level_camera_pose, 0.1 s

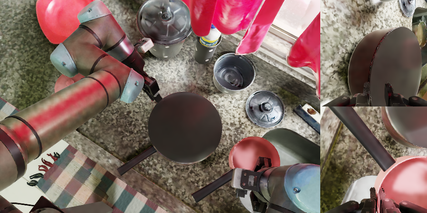R 241 761 18, 1 100 6, 18 -6 98, 6. L -15 827 277, 51 72 -48, 53 -70 -48, 24. Camera 1108, 0 96 29, 100 0 0
R560690255501600506518494598006 L496707319551572452553430452024

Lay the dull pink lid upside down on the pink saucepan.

R560690255501600506518494598000 L481707323544581462564442450052
